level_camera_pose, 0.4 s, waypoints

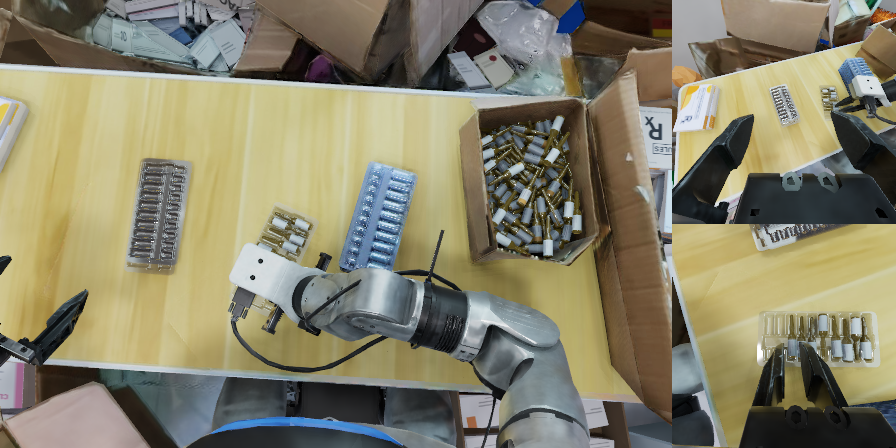R -81 728 84, -52 82 23, 41 0 91, 14. L -281 545 65, 35 58 73, 91 -4 -41, 82. Camera 753, 0 98 22, 100 0 0
R480682271448582523541500591014 L430636266535558573591496459082

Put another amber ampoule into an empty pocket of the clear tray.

R482679271448582524542500591014
